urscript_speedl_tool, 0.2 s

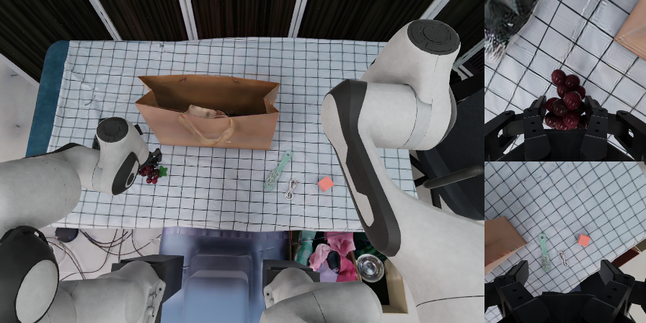R 256 666 266, 0 100 0, 78 0 -63, 85. L -321 953 231, -8 100 -3, 88 9 47, 46. Camera 1026, 0 97 26, 100 0 0

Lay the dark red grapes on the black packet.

speedl(in_tool([0.000, 0.000, 0.000, 0.00, 0.00, 0.00]), a=5) # right
rq_move(1) # right
speedl(in_tool([0.219, -0.148, -0.019, -0.05, -0.02, 0.06]), a=5) # left
rq_move(235) # left
